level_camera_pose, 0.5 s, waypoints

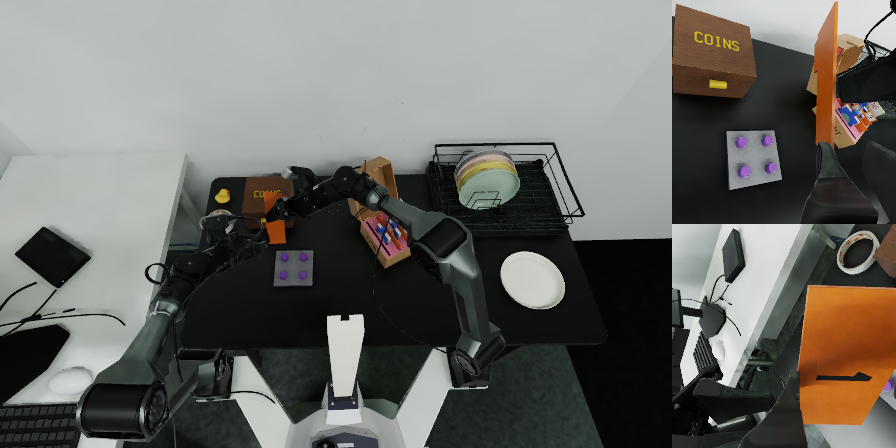R -151 807 502, -80 60 -4, 52 73 45, 66. L -188 790 429, 47 59 65, 86 -48 -18, 25. Camera 1078, -1 86 51, 100 1 0
R462702376420560496552573545066 L453697357547559565586452482025

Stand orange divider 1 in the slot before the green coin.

R461699375418557497550573546059 L453697357547560565586451482024
